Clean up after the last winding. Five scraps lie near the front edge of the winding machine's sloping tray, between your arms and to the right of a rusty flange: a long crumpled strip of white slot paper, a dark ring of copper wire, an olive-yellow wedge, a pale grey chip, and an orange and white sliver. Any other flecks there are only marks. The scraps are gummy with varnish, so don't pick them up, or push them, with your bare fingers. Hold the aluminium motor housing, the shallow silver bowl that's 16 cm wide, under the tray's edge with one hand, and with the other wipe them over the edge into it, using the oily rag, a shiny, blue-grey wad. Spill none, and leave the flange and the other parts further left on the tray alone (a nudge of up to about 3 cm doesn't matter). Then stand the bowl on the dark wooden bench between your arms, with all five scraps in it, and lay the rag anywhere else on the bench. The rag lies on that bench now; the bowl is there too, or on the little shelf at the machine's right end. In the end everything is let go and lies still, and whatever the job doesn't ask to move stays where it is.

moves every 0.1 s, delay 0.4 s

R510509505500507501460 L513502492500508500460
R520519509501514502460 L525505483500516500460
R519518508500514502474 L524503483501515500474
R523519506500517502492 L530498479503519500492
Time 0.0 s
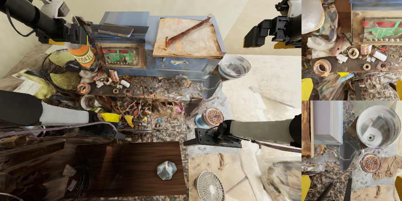C564 R594565334503587548600501493094 L419566348505588547600499492094

R527519510502520502500 L534498476503521499500
R523518507501518502500 L530500480502519499500
R524520507500519503500 L530500479502520499500
R527522509501521503500 L534502477501522499500
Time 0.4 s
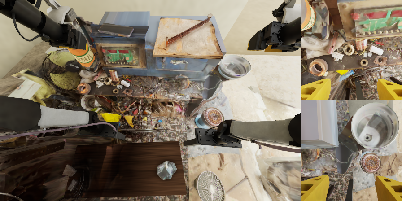C564 R598570337506588548599502485049 L424569345509589544598499482050

R523519507500519503500 L529501479501518499500
R524522506499520504500 L529501478501519498500
R527523509501522503500 L532502475501521499500
R524519506501519502500 L527501479501518499500
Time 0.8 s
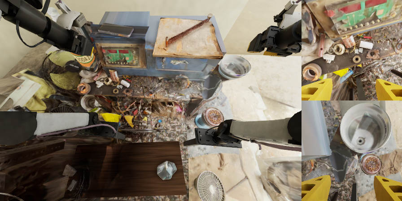C564 R605576340512587548595504469047 L434570339517589542593500463048

R524523505500520503500 L528501477501519498500
R528523507501523502500 L530502475501521498500
R524519505501519502500 L524501479501518498500
R525524504500521503500 L525501478501519498500
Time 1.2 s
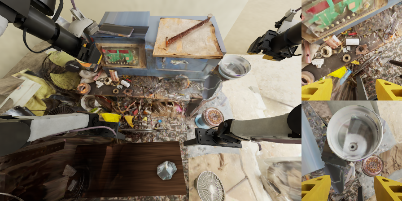C564 R611584343518587546588506453047 L443572333525589537583499445048

R528524506501523502500 L529503475501522498500
R531529507501525503500 L533504471501524498500
R528530504500523503500 L529502474501521498500
R524524503501521502500 L524500479501518498500
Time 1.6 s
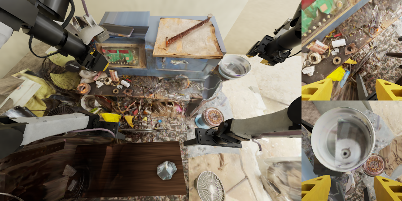C564 R618591346524587542578508438047 L451573327532590531572499430048

R517514501501515501500 L516498486502512497500
R514512500501514501500 L513498488502511497500
R512512499501513501500 L512499488502510497500
R512513499501512501500 L513498487501510497500
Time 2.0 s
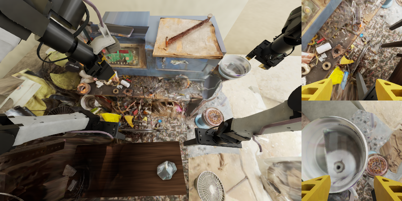C564 R625599349530588537565510424047 L460576319537590522554498416048

R511513499500511500500 L511497488501509497500
R510511499500510500500 L510497490501508497500
R509510499500509500500 L510498490501508497500
R509510499500509500500 L510498490501508497500
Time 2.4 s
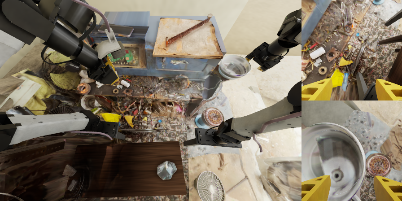C564 R628603350532588535556512418047 L464577315539590518545498411048

R509510499500509500500 L510498491501508497500
R508508499500507500500 L508497493501506497500
R507505499500506499500 L506497495501504497500
R506503499501505499500 L505497496501503497500
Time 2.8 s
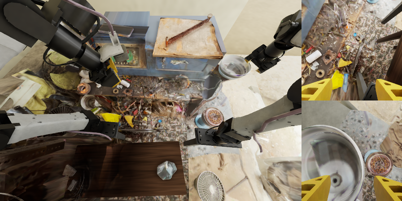C564 R629606350534588532550512414047 L466577313540591515539498408048

R506503499500504499500 L504497497501503497500
R505503499500503499500 L504497497501503497500
R505502499500503499500 L504496497501503497500
R504502499 L503497497501502497500
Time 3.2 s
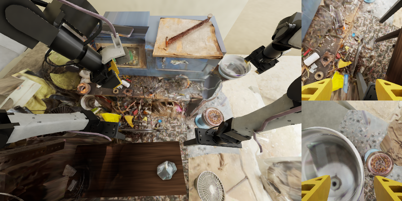C564 R630608350535589531547512412047 L468578311540590513536498407048

R503502499 L501497497
R503501499 L500498498
hold
hold
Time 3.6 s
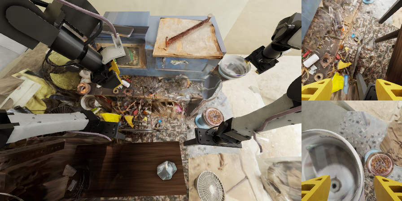C564 R630608350536588531545512412047 L468577311542590513534498406048

hold
hold
R502511500
R505522501
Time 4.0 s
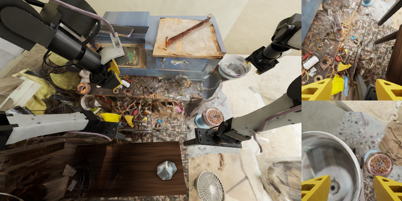C564 R631609350536588530544512411047 L469577310544589513533498406048

R504529498
R501529497
R499522498
R498517500
R498513500
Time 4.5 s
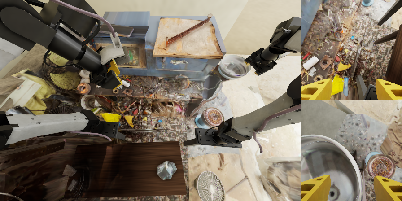C564 R633612351538587531543513411047 L469577310544589513533498406048

R498512500
R498508500
R498506500
R498503500500498501492
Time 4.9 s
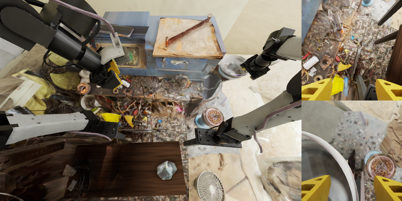C564 R633620350537588530542512410047 L469577310544589513533498406048

R498502500500498501492
R498501500
R498500501
R498500501
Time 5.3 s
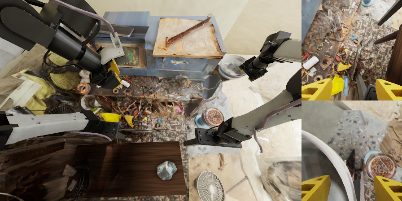C564 R633623350537588530542512410045 L469577310544589513533498406048

R498500501
R498500501500498500460
R499500501500499500460
R499500501500500500486
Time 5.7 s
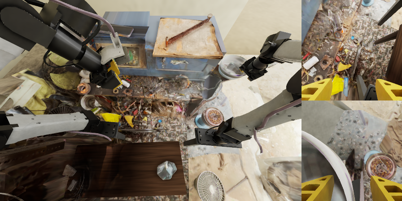C564 R633623350537588529542512410039 L469577310544589513533498406048

R499499500500500501495
R499498501500501500495
R499498501500500500495
R499492501
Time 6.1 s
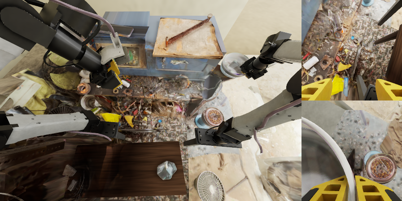C564 R633623350537588530544512411005 L469577310544589513533498406048

R499486501
R500472502
R501458505
R504460509505501498495
R507463515509501495495
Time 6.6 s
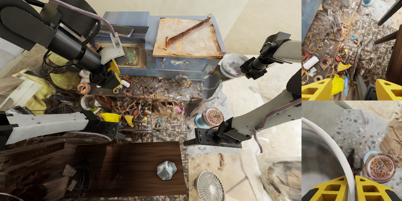C564 R633623349536589529544511411005 L469577310544589513533498406048

R507468515510501495495
R505472512509501496495
R505472512509500496495
R505472512509500496495
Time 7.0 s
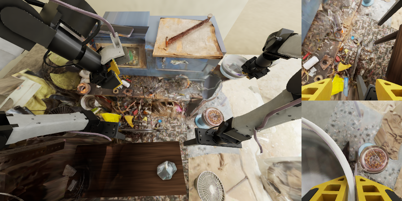C564 R631621347532592523544506410005 L469577310544589513533498406048

R505475511508500496495
R503482508506500497495
R501492505503500499495
R500499502
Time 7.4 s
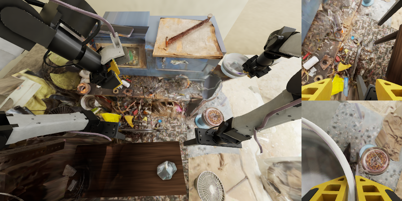C564 R632619348533591524544508410005 L469577310544589513533498406048

hold
hold
R494501487500496500495 L503501494500504501500
R488501474500491500495 L505502488499507501500
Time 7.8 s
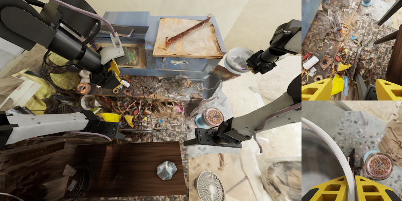C564 R633613350536588529544512411005 L469577310544589513533498406048

R482503465499488500495 L506503485499509501500
R478508458497486501495 L505503483499510501500
R475513458495484501495 L505504481499511501500
R471515457495483502495 L505504479498512501500
R477515467495486502495 L503503483498510501500
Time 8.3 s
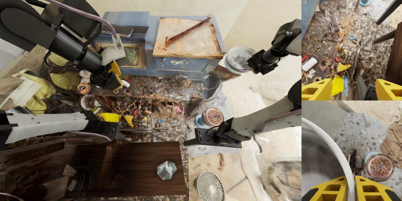C564 R631610347536587534547514413005 L470577309544589511530498404048

R473516468494486503495 L503503482498510500500
R469518467494485503495 L504504479498511500500
R462519461494483503495 L504504476498513500500
R470517470495486503495 L502501480498510500500
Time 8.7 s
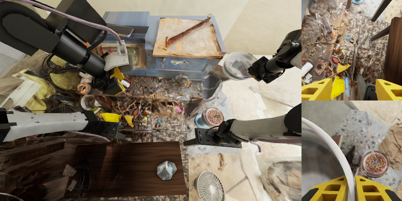C564 R625608336533585540558514420005 L472578304544590507520498402048

R468518474495485503495 L502501480498511499500
R463520475494484504495 L502502477498512499500
R455522471493482504495 L502502474498514499500
R464520479494485504495 L501500479499511499500
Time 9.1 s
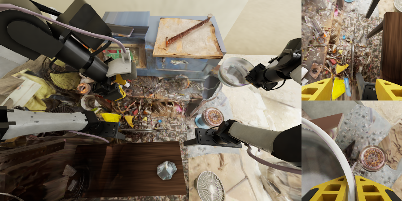C564 R617608327529585544568514428005 L474579299543590501509497401048

R462520484494485504495 L500500479499511499500
R458523484493484504495 L500502477499512499500
R450526481493482504495 L500503474498513499500
R463523484493487503495 L499501480498510499500
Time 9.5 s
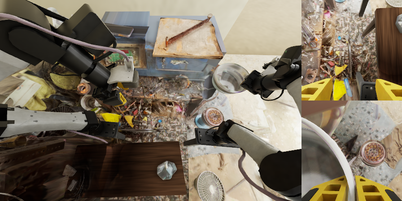C564 R608607319524585547577513438005 L475580294543590495498496400048

R465524485493489503495 L499500480499510498500
R463526486492490502495 L498501478499511497500
R457528483491488502495 L498502475499513497500
R470526484492493502495 L499500481499510497500
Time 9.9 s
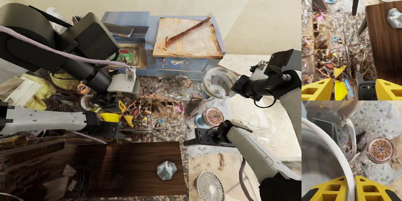C564 R595608317515585551587513452005 L476581288541591490487495401048

R473526484492494501495 L499500481499510497500
R470527484492493499495 L499501480499511497500
R462529483491490499495 L498502477499513497500
R476527485492495498495 L498501482499510497500
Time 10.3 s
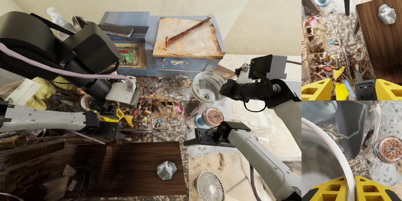C564 R582610315505585553594515468005 L476583282540590485477495403048

R479527485492497497495 L497501482498511497500
R476527486493495496495 L497501480498512496500
R468529485493491496495 L497502477498514496500
R480527488494495495495 L497501481499511497500
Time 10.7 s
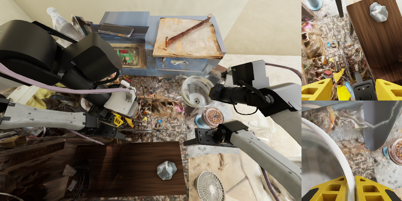C564 R569612313495584553597517483005 L476584277539590481466495406048

R481527487495495494495 L497501482499511497500
R478527487496494494495 L497502481499512497500
R471528485496490494495 L496504479498514496500
R484527487496494493495 L497502483498511497500
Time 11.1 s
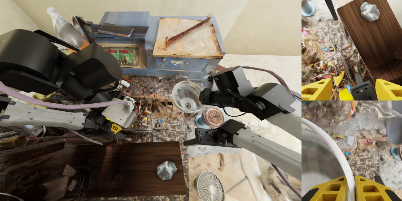C564 R557615310487585551598518495005 L475585271538589476456495410048

R485526486497493493495 L496502482498511497500
R482527485498492492495 L496503480498513497500
R474527483498488493495 L495505477498515497500
R486526486498492492495 L495502482498512497500
